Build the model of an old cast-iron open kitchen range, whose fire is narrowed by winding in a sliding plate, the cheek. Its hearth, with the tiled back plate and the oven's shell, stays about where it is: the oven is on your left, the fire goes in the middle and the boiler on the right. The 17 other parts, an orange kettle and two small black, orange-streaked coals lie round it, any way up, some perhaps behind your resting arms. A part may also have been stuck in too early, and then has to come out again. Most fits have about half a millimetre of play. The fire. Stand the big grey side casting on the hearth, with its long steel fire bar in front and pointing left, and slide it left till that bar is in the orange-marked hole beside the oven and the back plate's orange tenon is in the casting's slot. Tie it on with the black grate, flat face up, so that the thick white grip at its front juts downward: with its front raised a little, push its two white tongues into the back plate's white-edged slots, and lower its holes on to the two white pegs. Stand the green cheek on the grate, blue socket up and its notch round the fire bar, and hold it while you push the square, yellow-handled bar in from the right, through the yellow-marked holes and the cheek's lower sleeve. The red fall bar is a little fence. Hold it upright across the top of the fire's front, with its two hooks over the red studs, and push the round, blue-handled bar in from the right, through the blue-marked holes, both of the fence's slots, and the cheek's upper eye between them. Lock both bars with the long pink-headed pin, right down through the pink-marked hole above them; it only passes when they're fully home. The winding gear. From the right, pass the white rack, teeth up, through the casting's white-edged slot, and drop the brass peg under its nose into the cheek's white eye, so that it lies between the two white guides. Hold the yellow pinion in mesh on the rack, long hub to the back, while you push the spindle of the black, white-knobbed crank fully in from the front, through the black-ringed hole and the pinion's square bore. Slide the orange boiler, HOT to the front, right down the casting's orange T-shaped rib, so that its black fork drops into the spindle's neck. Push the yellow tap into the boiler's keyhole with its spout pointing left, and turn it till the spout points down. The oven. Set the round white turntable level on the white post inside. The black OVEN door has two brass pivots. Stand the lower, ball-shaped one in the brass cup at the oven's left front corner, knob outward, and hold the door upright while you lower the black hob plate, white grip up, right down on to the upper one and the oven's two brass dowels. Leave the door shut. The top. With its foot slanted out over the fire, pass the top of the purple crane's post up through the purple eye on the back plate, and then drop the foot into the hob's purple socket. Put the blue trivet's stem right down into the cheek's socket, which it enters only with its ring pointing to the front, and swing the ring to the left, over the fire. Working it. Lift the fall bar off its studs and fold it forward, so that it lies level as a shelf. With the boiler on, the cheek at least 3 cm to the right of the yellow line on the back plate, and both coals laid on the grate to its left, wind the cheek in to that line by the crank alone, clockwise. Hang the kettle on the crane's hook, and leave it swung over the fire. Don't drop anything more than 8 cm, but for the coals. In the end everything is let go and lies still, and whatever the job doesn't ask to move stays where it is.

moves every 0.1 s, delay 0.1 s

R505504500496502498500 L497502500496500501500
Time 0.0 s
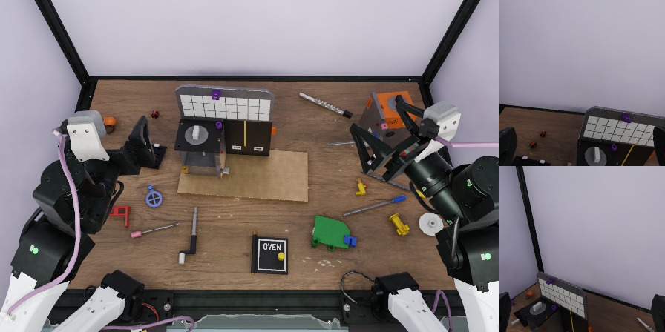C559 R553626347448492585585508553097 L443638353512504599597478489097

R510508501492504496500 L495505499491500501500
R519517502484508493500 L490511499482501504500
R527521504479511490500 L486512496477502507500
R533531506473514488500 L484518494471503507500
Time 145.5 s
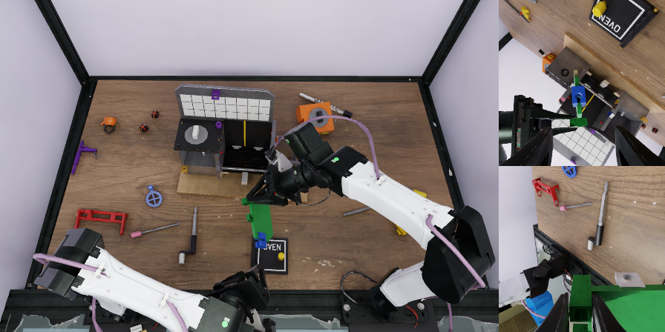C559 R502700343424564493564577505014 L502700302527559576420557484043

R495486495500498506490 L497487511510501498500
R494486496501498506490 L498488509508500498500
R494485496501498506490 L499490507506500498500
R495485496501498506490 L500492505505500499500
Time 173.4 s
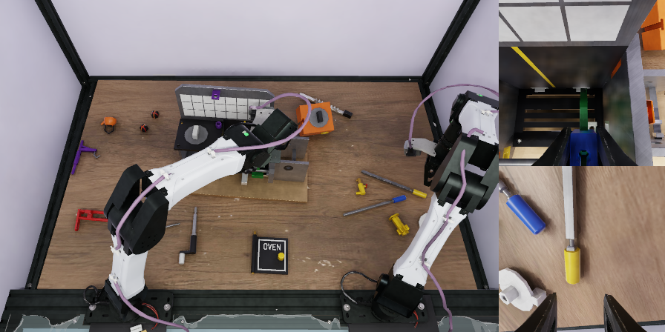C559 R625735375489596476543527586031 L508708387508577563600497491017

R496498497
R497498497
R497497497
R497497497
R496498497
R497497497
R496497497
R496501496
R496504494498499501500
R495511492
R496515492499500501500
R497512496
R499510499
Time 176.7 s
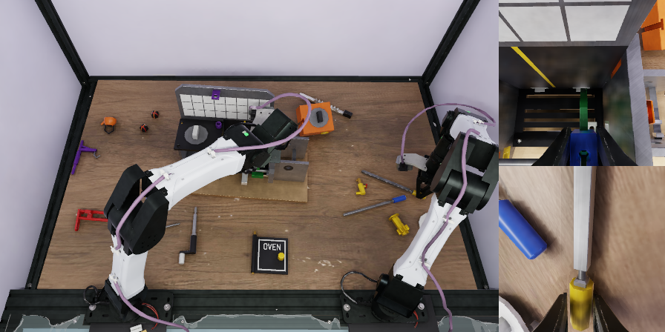C559 R622746369487595472542531585015 L508708387508577563600497491017

R502482505502501499487
R501455504503500499487
R499429502503500499487
R490435495508496495490
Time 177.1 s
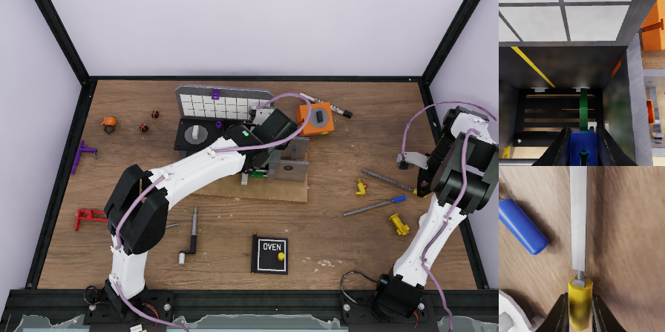C559 R623742370487595472542531585014 L508708387508577563600497491017

R480448486512493491490
R471468478516491488490
R469482484520490487490
R473491494526491485490
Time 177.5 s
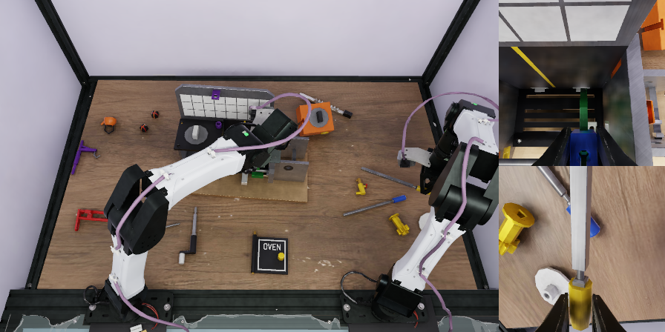C559 R616729363494598479539522590014 L508708387508577563600497491017

R476493499529492484490
R475491501533491482490
R473488502535491481490
R472487504538491481490
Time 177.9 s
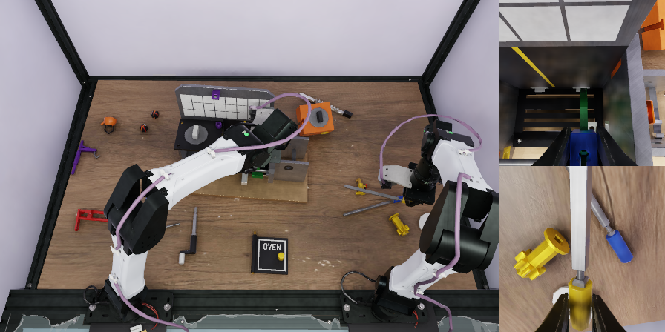C559 R605729355508600500528498596014 L508708387508577563600497491017

R471486505539492482490
R471486516543494486490
R469484525546495490490
R470481538548497496490
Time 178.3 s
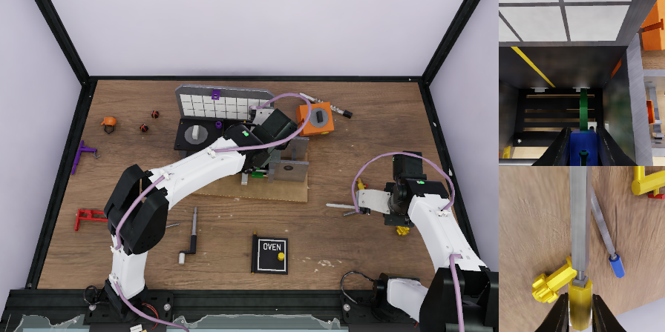C559 R593728349521592532509465593014 L508708387508577563600497491017

R469477547549498501490
R472473551548500505490
R472470551547500507490
R475467548544501507490
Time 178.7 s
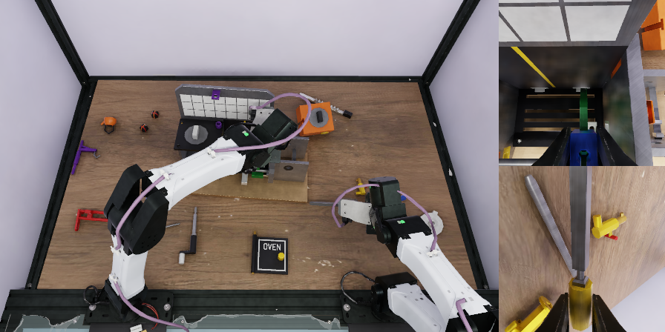C559 R583730354518576562499437578014 L508708387508577563600497491017

R475464545542500508490
R478461542540500508490
R479461538538500509490
R481462533535500509490
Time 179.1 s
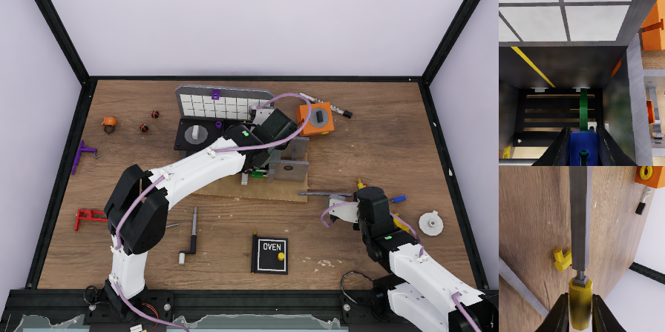C559 R576730362513558580496419559014 L508708387508577563600497491017

R481459530534500509490
R480464528531501510490
R480470526528502510490
R481474524524503510490
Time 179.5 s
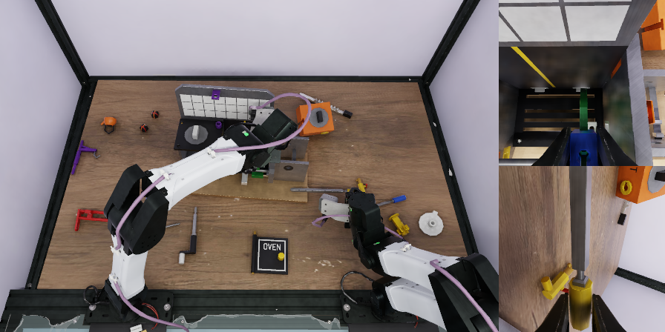C559 R571733366510547588495412548014 L508708387508577563600497491017

R484475522522503510490
R487469521522504512490
R488467520522504513490
R491468517519504512490
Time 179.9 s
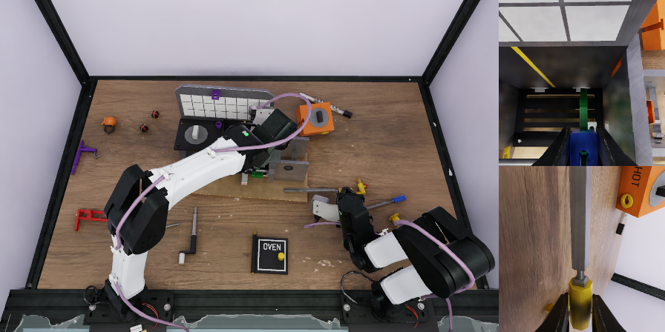C559 R567737368510543590493411544014 L508708387508577563600497491017

R493469515517503511490
R495469513515503510490
R495471512514503510490
R496474510513503509490
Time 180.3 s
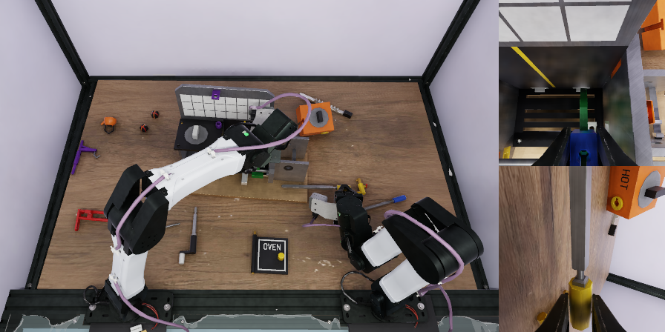C559 R566736370509540591494409540014 L508708387508577563600497491017

R496474510513502509490
R496475510512502509490
R496475509512502509490
R496476509511502508490
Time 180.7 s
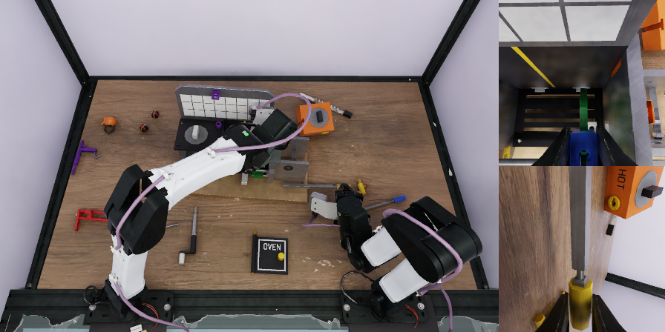C559 R566735370509538592495408539014 L508708387508577563600497491017

R496476509511502508490
R496476509511502508490
R496476509511502508490
R496476509511502508490
R496477509511502508490
R496478508510502508490
R496482507508501506490
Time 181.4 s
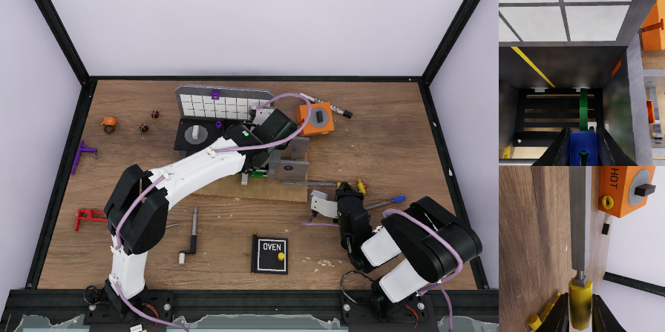C559 R566733371509536593498407536014 L508708387508577563600497491017

R497485505507501505490
R497487505506501504490
R497487505506500504490
R497489504505500503490
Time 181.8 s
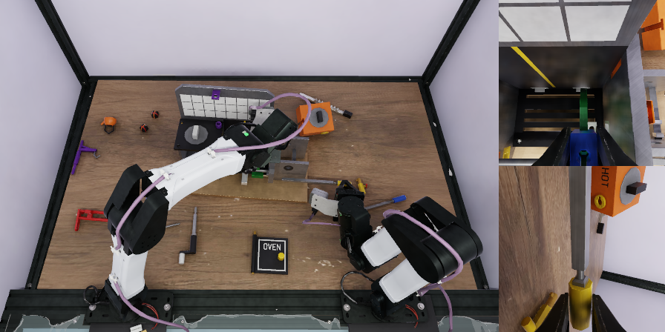C559 R566732371509534594500406534014 L508708387508577563600497491017

R497489504505500503490
R497490504504500503490
R497490504504500503490
R497490504504500503490
R497490504504500503490
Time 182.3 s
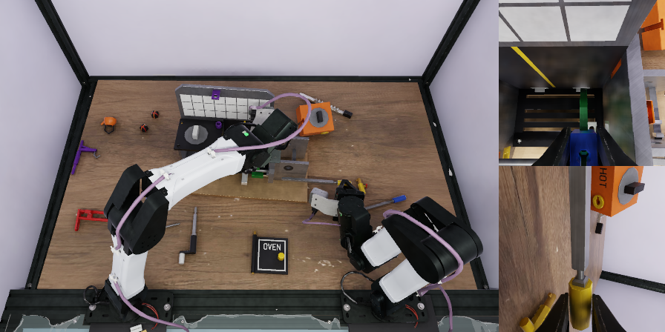C559 R566732371509533594500406533014 L508708387508577563600497491017

R497491504504500503490
R497492504504500503490
R497492504504500502490
R498493503503500502490
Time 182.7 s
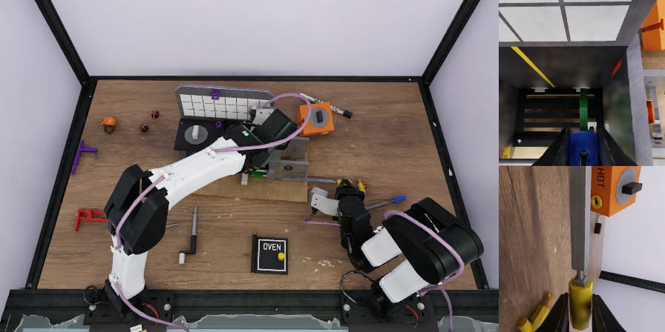C559 R566731372509532594501405533014 L508708387508577563600497491017

R498493503503500502490
R498494503503500502490
R498494503503500502490
R495495504502500502490
R492497505501500502490
R490498506500500502490
R489500507
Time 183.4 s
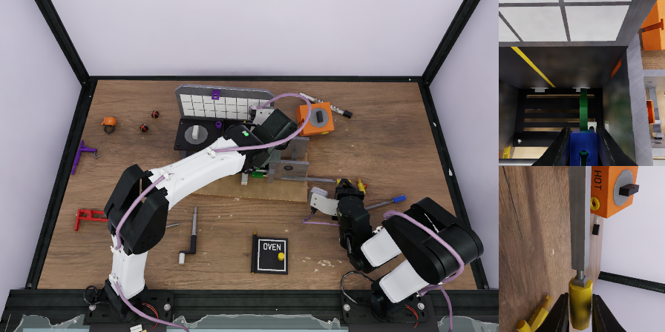C559 R565730372508532594501405532014 L508708387508577563600497491017

R493501505499500501490
R494503504
R493505504497500500490
R493503505
